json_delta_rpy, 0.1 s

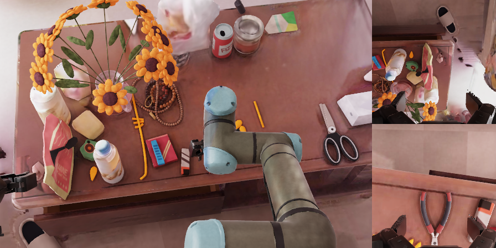R 525 -184 51, 0 0 -100, -13 99 0, 88. L 371 289 420, 49 1 -87, 3 100 2, 88. Camera -2 -27 1297, 45 -6 -89, -14 -99 0

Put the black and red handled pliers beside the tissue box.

{"right": {"position": {"x": -0.2, "y": -0.6, "z": 0.0}}}
